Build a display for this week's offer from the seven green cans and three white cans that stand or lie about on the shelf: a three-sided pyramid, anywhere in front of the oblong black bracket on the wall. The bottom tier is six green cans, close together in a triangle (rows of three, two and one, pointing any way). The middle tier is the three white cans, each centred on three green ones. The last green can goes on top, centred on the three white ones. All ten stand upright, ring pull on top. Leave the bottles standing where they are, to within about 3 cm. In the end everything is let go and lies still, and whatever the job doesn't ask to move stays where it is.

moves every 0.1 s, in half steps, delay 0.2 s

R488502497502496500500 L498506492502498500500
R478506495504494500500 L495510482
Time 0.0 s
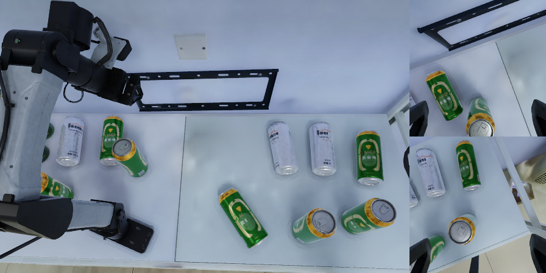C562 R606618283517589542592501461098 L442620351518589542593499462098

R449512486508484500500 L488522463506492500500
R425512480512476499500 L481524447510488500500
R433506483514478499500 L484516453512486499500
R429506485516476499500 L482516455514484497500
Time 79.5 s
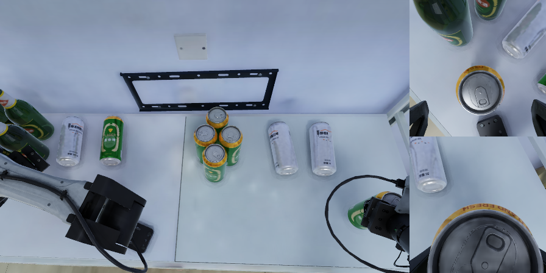C562 R593653284522582552593500462066 L379644304469591527567501574098

R516440535524502491490
R518438537525502489490
R518436537525502489490
R518436537525502489490
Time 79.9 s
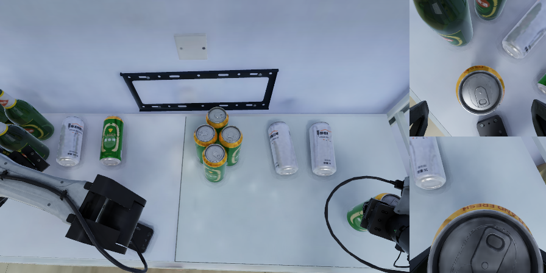C562 R593654284521583551593500462066 L379644304469591527567501574098

R508436542525498489490
R500434544523492489490
R477428555521480489490
R457422564521468489490
R439416573522460491490
R434416575522456491490
R449422565522466493490
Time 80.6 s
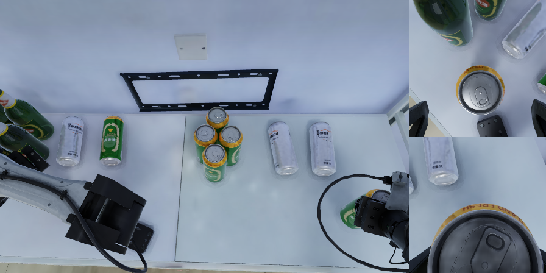C562 R587653286516584552596498473066 L379644304469591527567501574098

R445428563522466495490
R439430561520462497490
R447432557522468497490
R437430561524464499490
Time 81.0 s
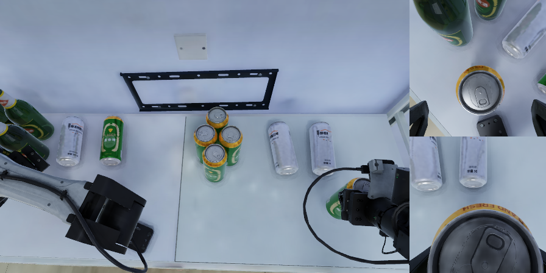C562 R578650292506585553600498493066 L379644304469591527567501574098

R431430561524460501490
R441430561524466501490
R433428563524462503490
R425428562524460503490
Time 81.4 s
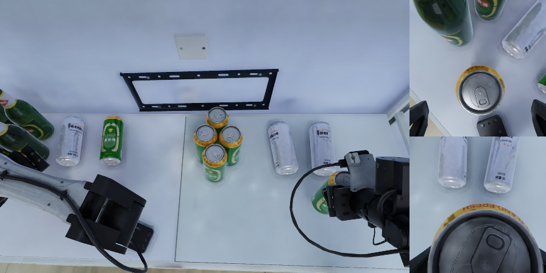C562 R568648296495586551599498512066 L379644304469591527567501574098

R435430557524464503490
R425430560524462505490
R421432560524458505490
R431432555524464505490
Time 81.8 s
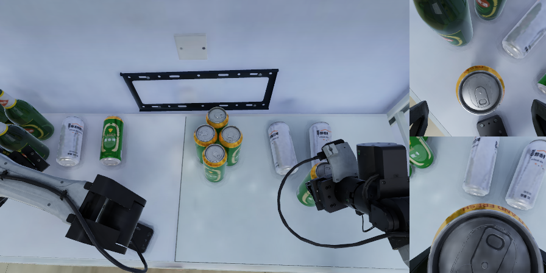C562 R559646301486586549595499530066 L379644304469591527567501574098

R421434556524460509490
R417434556524458509490
R425434554524464509490
R417436554525460511490
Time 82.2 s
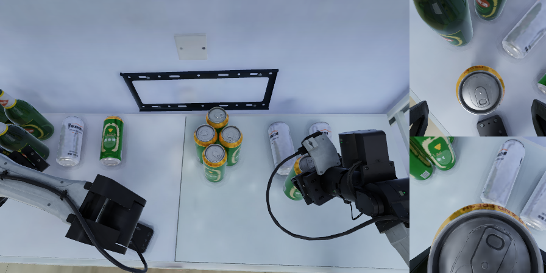C562 R550645305477586545589499546066 L379644304469591527567501574098

R411436554525456513490
R420438552525462513490
R410444552525458513490
R406448549523456513490
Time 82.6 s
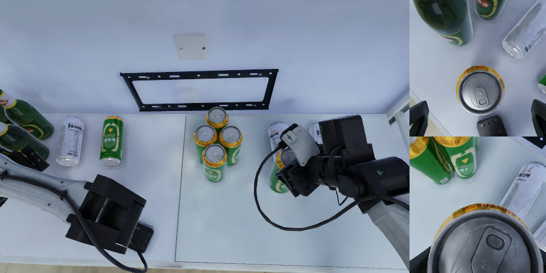C562 R540644310468586540579500562066 L379644304469591527567501574098

R414446548523460513490
R412458546523460515490
R420466540521464515490
R424470542521468515490
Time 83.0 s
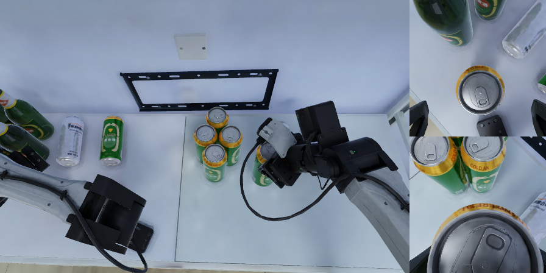C562 R529645314461585534566500575066 L379644304469591527567501574098

R434474541523476517490
R446472539523482517490
R456468536523488517490
R460474532521490517490
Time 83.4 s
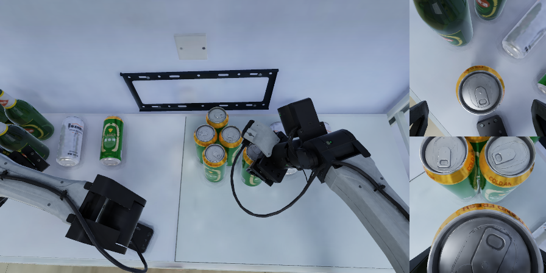C562 R523650317457586528557501582066 L379644304469591527567501574098

R461482528517492515490
R463482524515492513490
R463480524515492513490
R465478526517494515490
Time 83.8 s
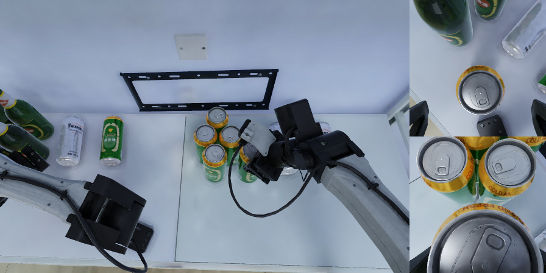C562 R521652318455584530555500584066 L379644304469591527567501574098

R467480526517494515490
R469476526517494515490
R469470526515494515490
R469464526517494515490
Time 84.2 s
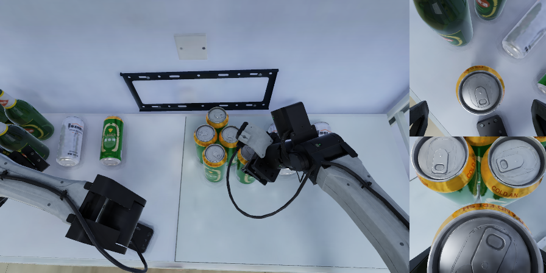C562 R520655318455584529554500584066 L379644304469591527567501574098

R469462524515494515490
R469462522515494515490
R471462521515494513490
R471462521515494513490
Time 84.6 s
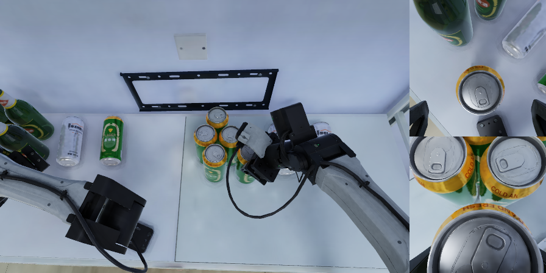C562 R520655319455584530554499584066 L379644304469591527567501574098

R471462521515494513490
R471462521515494513490
R465470526517494515490
R459478530519492515490
R461494528517494513490
R467510522513494511490
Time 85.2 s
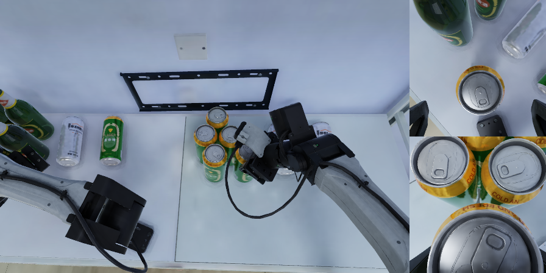C562 R518654320453583531553498585066 L379644304469591527567501574098

R473518515508496510490
R475514515508496508490
R473502513508496510490
R475494513510496510490
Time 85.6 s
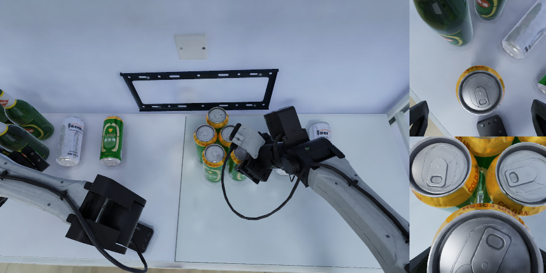C562 R515659321451582532552498586066 L379644304469591527567501574098

R477496511510496510490
R479500511508496510490
R486514505502498504490
R494526494494498500490
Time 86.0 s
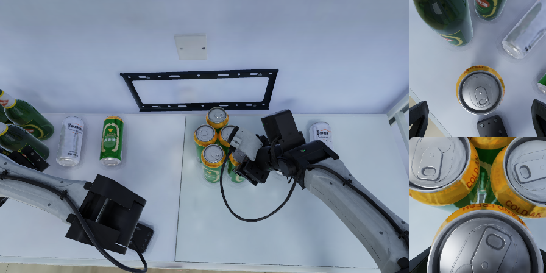C562 R515661321451582531551498586066 L379644304469591527567501574098

R494520494496498500533
R494516494496500500533
R496516494496500500528
R503522488492500496500
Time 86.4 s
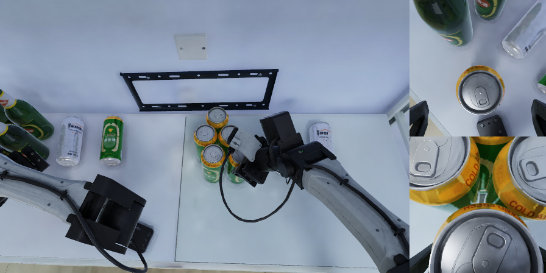C562 R514662321450581532551497586084 L379644304469591527567501574098

R509526486490502494500
R511528483488502495500
R511528483488502495500
R515516481488502493500
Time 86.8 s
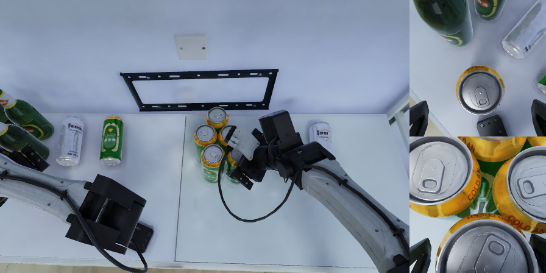C562 R512661322448579533550496587098 L379644304469591527567501574098

R521504481488504493500
R533472474488504493500
R543440472490504492500
R557412473488510493500
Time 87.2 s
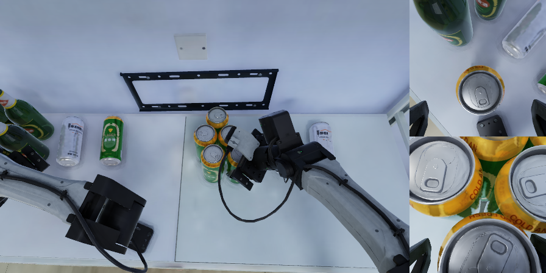C562 R512661322448579532549497587098 L379644304469591527567501574098

R571400477484516491500
R579428484473528487500
R584464488463536484500
R584508494453544482500
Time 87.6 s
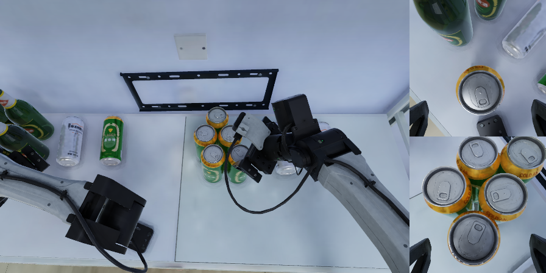C562 R517644323449578536553496585098 L379644304469591527567501574098

R584538504447552481500
R585564512445558479500
R585568516445560479500
R583564518451560476500
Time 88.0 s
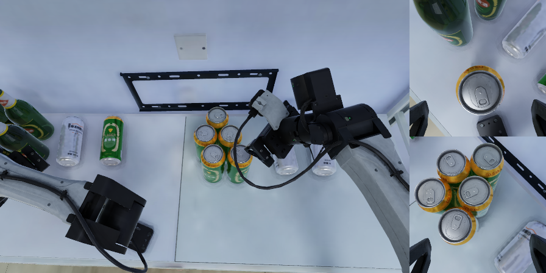C562 R525636327456582536566503575098 L379644304469591527567501574098

R581560522455562476500
R581564518457562476500
R581568518457562474500
R583576518459564474500
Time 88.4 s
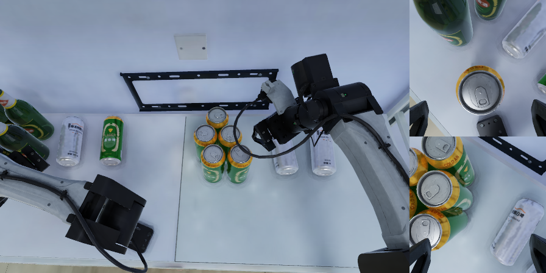C562 R533641335468589532583509555098 L379644304469591527567501574098

R583578518461564472500
R581588512463562472500
R576588508465558472500
R568578497469548473500
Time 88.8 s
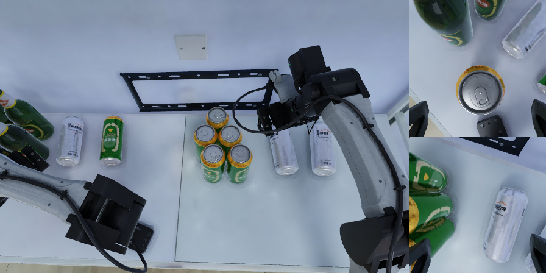C562 R540647342482594528595509531098 L379644304469591527567501574098

R558572489475536477500
R549566484479526481500
R543564482481520483500
R541562484483518485500
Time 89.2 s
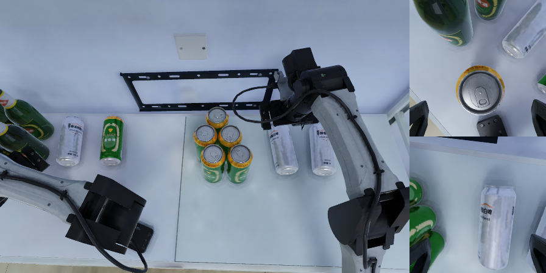C562 R544655346492597523599505513098 L379644304469591527567501574098

R539554486485516485500
R539548486485514485500
R537544486485512485500
R537548484485510487500
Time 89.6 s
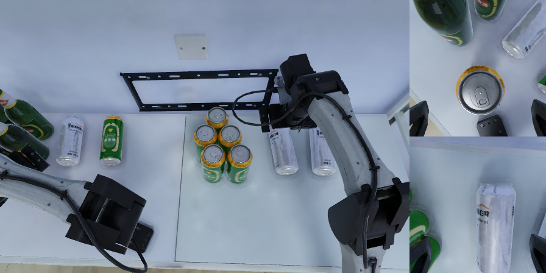C562 R545660346494597522600504508098 L379644304469591527567501574098

R537556480483510487500
R537558478483510487500
R535544478483508487500
R533534480485508487500
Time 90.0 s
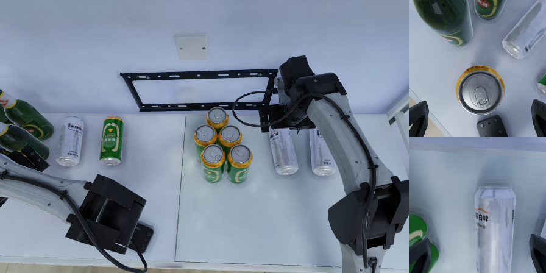C562 R545663347494597522600504507098 L379644304469591527567501574098

R533528480487508487500
R533528480485508487500
R533528478485508487500
R533528476485508487500
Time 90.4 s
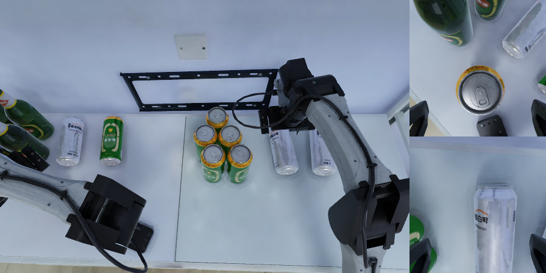C562 R545664347494597522600504507098 L379644304469591527567501574098

R533528476485508487500
R535528476485508487500
R535528476483508487500
R533530474483508487500
R533528474483508487500
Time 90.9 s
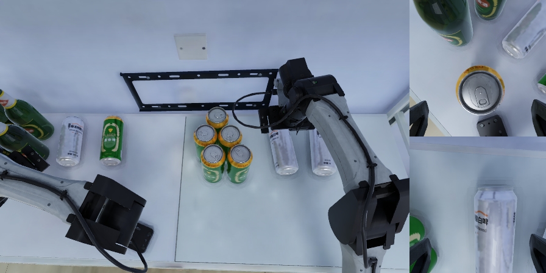C562 R545664348494597523600504507098 L379644304469591527567501574098

R535528474483508487500
R535528474483508487500
R535528474483508487500
R535528474483508487500
R533528474483508487500
R531528476485508487500
R521526481488506491500
R513524483490504492500
R511524483490504494500
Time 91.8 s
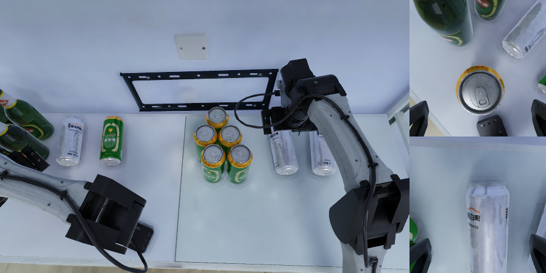C562 R548665347498598521600501505098 L379644304469591527567501574098

R511524483490502494500
R511520485490502494500
R511520485490502494500
R509518486490502494500
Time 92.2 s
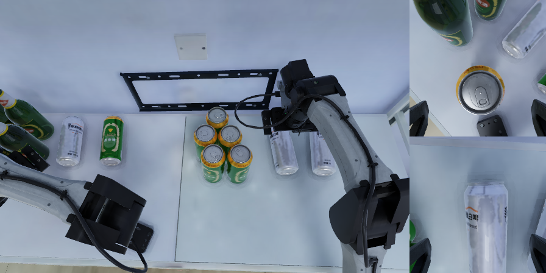C562 R548665346498598520600501505098 L379644304469591527567501574098

R509518488492502494500
R510518490492502494500
R510518490492502494500
R510516490492502494500
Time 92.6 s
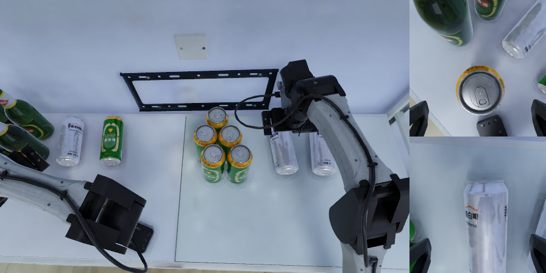C562 R548666346499598519600501505098 L379644304469591527567501574098

R510516490492502494500 L494508502502500504500
R510516490492502494500 L488516505502498506500
R510514490494502494500 L488540505502498508500
R510514492494502496500 L486556507502498508500
R508512492494502496500 L484566509502498508500
R506512492494502496500 L481564511502498508500
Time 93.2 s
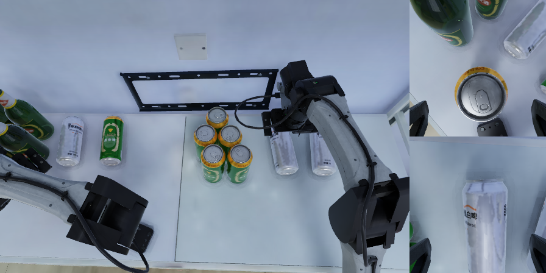C562 R548666345499598518600500504098 L379649304468591527567501574098

R506512492494502496500 L479554511502498506500
R506510494494502496500 L480544509502496506500
R506510494 L484530507500498506500
R506508494 L490526504500498502500
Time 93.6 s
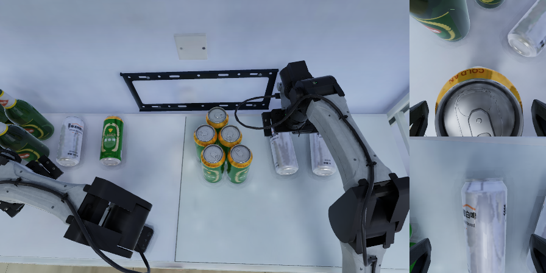C562 R549667345500598518600499504098 L379660305469591527567500574098

R506506494 L492516502500498502460
R506506494 L492510500500498502460
R506506494 L494506500500498502460
R506506494 L496506500500498502460
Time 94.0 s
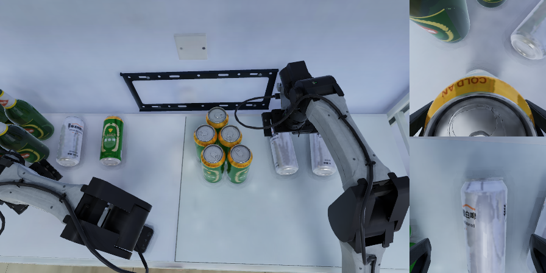C562 R549667345500599517600499504098 L378663306469591528567501574073

R506506494 L496506500500498502460
R506506494 L496506500500498502460
R506506494 L480486507504498510490
R506506494 L467466516509498520490
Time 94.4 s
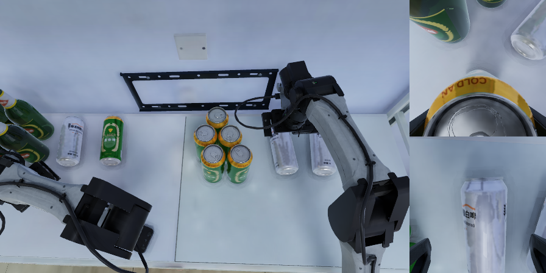C562 R549667345500599517600499504098 L378663306469591528567501574066

R504506496 L467444516509500520490
R504506496 L469424514509500520490
R502504498 L471406513509500520490
L471396513509500520490
L475418511507500516490
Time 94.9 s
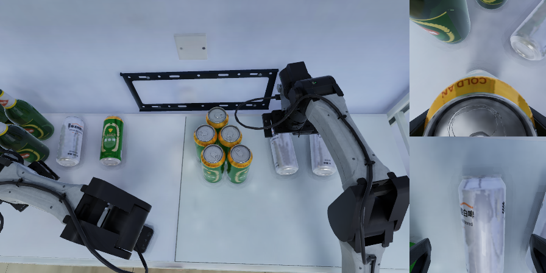C562 R549667345501599516600498504098 L378661306468591528567501574066

L480444509507500512490
L486464507504500510490
L486466509505500512490
L480464509507500514490
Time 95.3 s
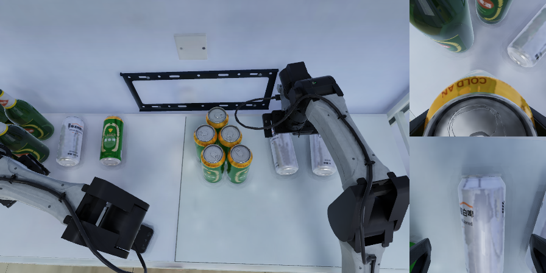C562 R549667344501599516600498504098 L376654306466590529567502574066

L477462511507500516490
L477462511509500516490
L477462511509500516490
L477462511509500516490
L487460515507506516490
L497460518505510514490
L525458525503520512490
L548454530501532512490
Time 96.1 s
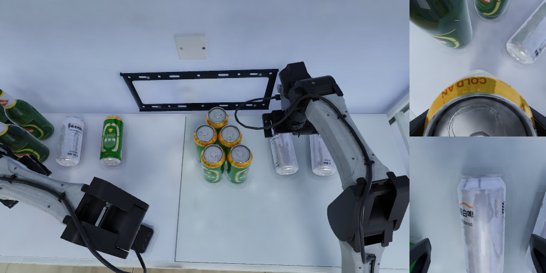C562 R549668345501599516600498504098 L378654306468590528567501574066

L565450529501538512490
L573450524500542510490
L555454517500532510490
L555456519500534508490
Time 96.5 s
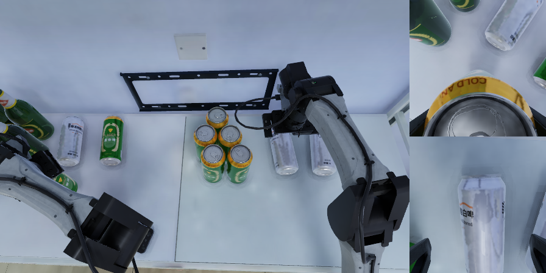C562 R549668345501599516600498504098 L387653310474592530578502562066

L559458521500538508490
L547460520504530508490
L553460517506532508490
L559460517506534506490
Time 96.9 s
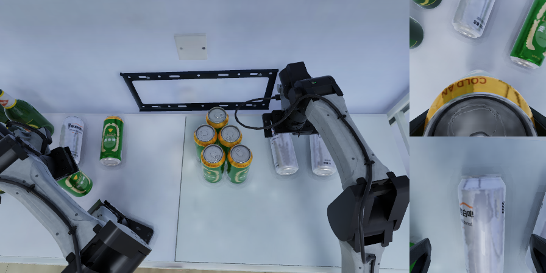C562 R549668345501599516600498504098 L399651312482593532590502544066

L545462518508528506490
L549460518510528504490
L555460519510530504490
L573458524510542502490
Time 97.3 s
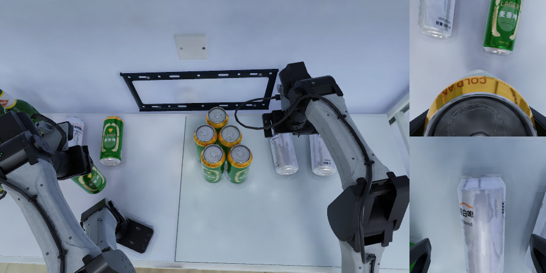C562 R549668345501599516600498504098 L409650314490594533597502525066

L577458524512542497490
L575458520512538497490
L575460520512536495490
L577458522514536495490
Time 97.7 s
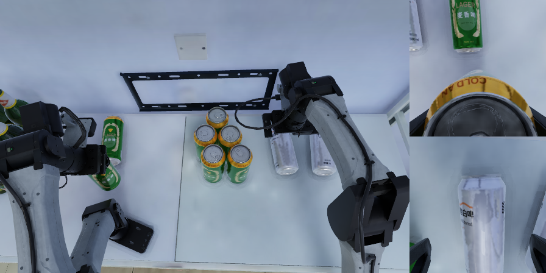C562 R549668345501599516600498504098 L421648316500594533600501498066

L575456524516536493490
L579456526516536493490
L582456530518536491490
L560458531520522493490
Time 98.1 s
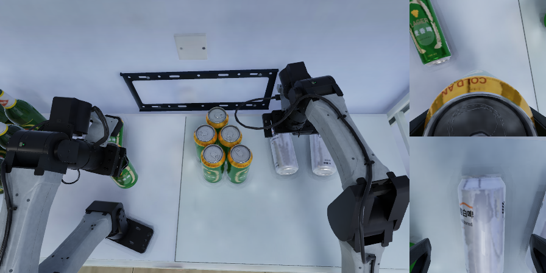C562 R549668345501599516600498504098 L434646316511594532596498471066

L562454537522522491490
L572452539523526489490
L566452537523524489490
L576452538525526485490
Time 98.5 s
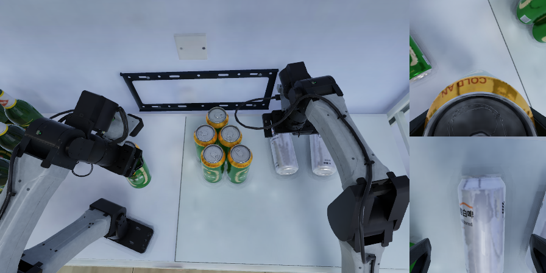C562 R549668345501599516600498504098 L444645316517595528588497453066

L582452538525526485490
L578454536523526487490
L586454536523528485490
L592456538525528485490
